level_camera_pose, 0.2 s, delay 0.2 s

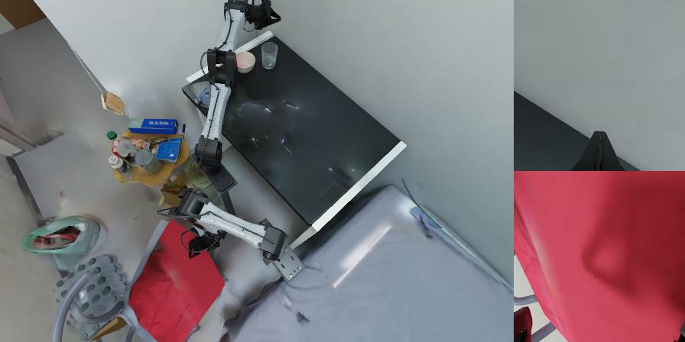R -257 1113 94, -54 68 -50, 60 72 34, 85. L 87 659 989, 85 39 35, 50 -79 -34, 0. Camera 846, 0 92 40, 100 0 0
R436778274446568450560572534085 L522665497585539535550421466000

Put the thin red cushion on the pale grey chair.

R434776281458585469570552549085
